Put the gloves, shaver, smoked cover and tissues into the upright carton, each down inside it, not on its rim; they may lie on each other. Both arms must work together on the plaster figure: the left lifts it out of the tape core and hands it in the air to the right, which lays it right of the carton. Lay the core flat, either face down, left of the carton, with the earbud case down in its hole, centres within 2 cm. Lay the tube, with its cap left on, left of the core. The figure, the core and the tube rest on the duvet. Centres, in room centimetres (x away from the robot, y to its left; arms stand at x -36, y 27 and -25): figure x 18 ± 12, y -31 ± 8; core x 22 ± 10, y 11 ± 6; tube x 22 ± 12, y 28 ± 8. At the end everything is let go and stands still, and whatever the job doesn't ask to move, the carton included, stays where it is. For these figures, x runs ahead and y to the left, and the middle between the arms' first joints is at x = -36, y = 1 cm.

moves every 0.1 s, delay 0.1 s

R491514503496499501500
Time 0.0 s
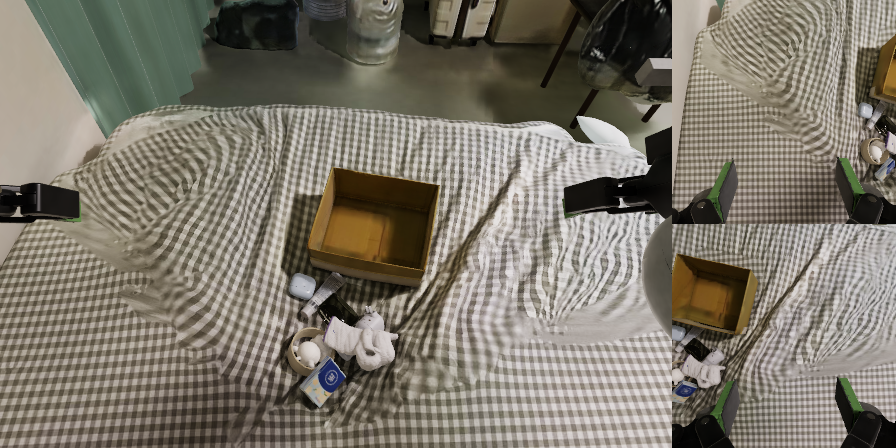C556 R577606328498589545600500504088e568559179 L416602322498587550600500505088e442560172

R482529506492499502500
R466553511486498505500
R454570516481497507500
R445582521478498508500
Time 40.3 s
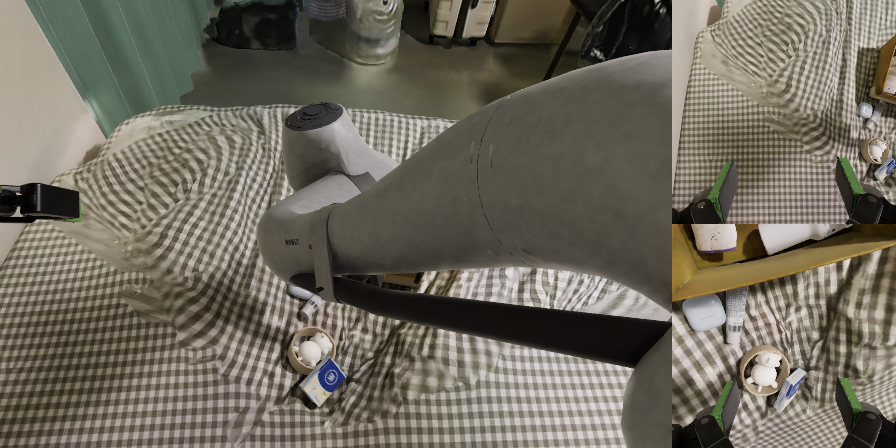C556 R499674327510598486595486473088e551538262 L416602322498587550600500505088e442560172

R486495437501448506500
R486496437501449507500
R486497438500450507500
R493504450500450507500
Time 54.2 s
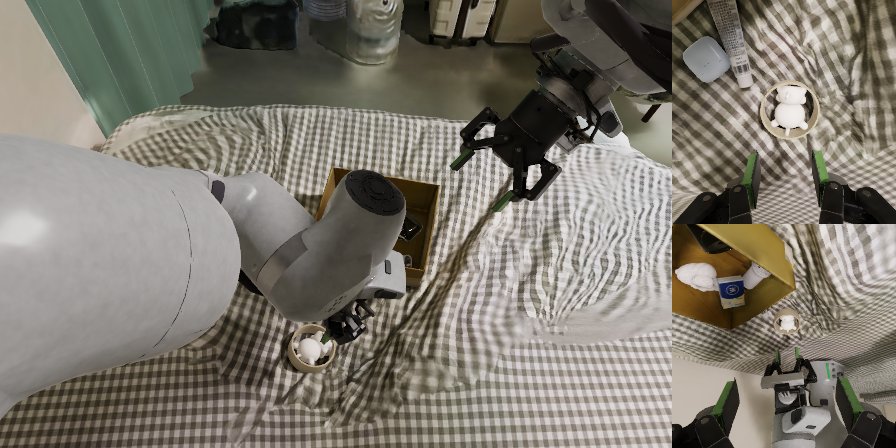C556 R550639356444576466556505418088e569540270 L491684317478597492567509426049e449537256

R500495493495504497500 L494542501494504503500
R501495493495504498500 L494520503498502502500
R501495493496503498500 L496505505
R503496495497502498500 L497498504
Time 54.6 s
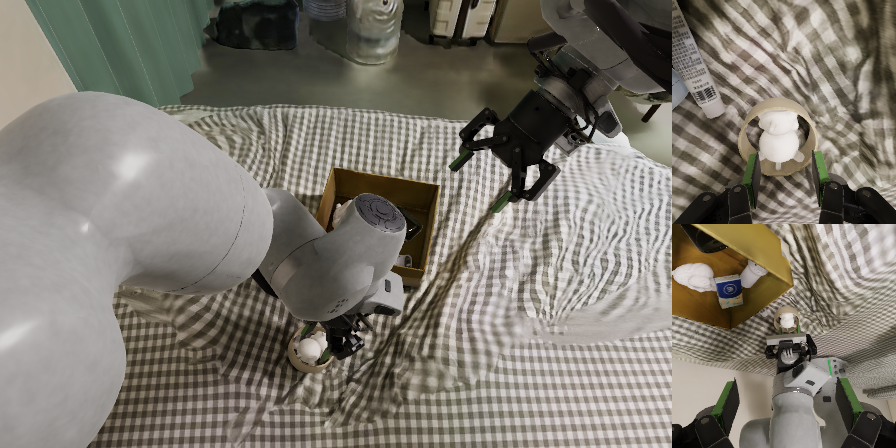C556 R549638355444575465554501416088e569540270 L491695317476596486564505423049e451543270

R503498496 L496497503
R504500497 L495498502
R504501498 L495498501
R504502498 L495498500
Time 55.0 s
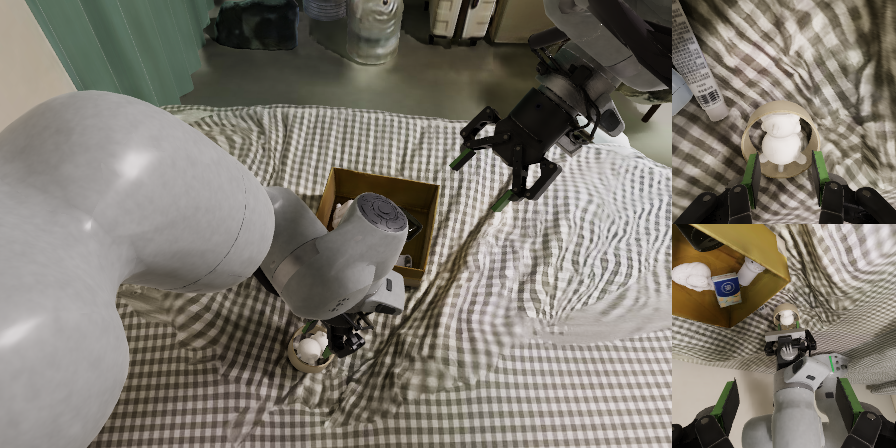C556 R549637355444575465553500415088e569539270 L490695318475596487563506423049e451543270

R503503498 L496498500
R502503498 L497498499
R501502498 L498498498
R501502499 L498499497
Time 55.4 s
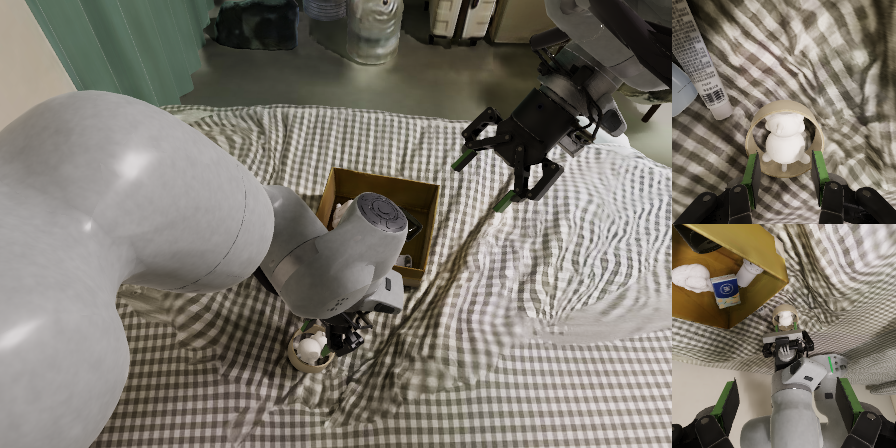C556 R550637354445575465553499415088e570539270 L490695318475596488564507423049e452543270

L498500498
L499500498
hold
hold
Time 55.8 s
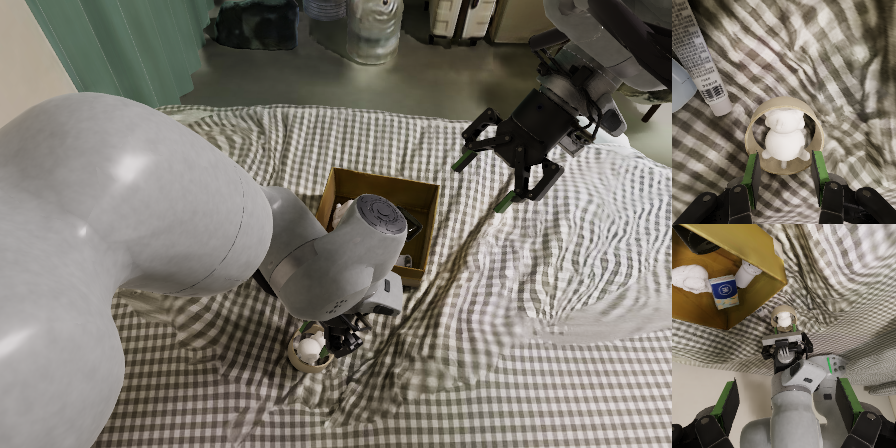C556 R550637354445576464554499416088e570539270 L489695317474596488563507423049e452543269

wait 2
L500509501501499502500
L498518502501498505500
L498522501501498504500
L499525499499499503500
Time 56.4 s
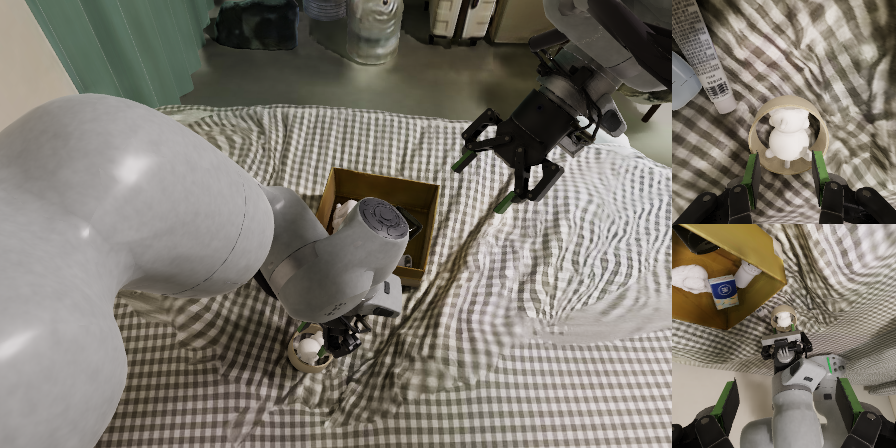C556 R550637354445576464554499416088e570539270 L488696318471595491564512424049e452543270

L500525499
L500524501
L501523502
L501522502
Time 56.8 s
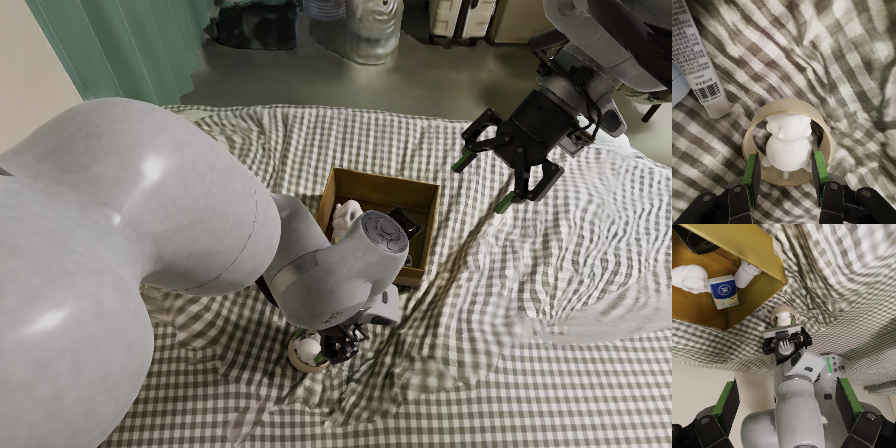C556 R550637354445576464554499416088e570539270 L486700317470595490564512424049e453545273

L502518502
L503515502
L503512502
L503512502
